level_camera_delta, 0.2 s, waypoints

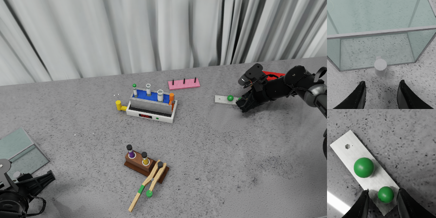R 276 635 521, -40 82 40, 72 1 70, 27. L -353 562 200, -45 65 61, 80 0 59, 33. Camera 657, 0 80 60, 100 0 0

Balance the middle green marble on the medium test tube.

R499498503502500499501 L500500500500500500501
